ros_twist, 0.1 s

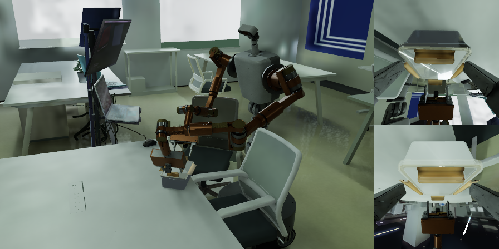R 493 159 114, 40 58 -71, -83 56 0, 84. L 600 326 115, -31 -46 -83, 83 -55 0, 83. Camera 1032 1743 896, -32 -88 -34, -94 34 0

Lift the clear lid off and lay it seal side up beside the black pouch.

right_twist: {linear: {x: -0.004, y: 0.004, z: -0.051}, angular: {x: 0.00, y: 0.00, z: 0.00}}
right_gripper: {position: 0.080}
left_twist: {linear: {x: -0.002, y: 0.005, z: -0.062}, angular: {x: 0.00, y: 0.00, z: 0.00}}
left_gripper: {position: 0.080}
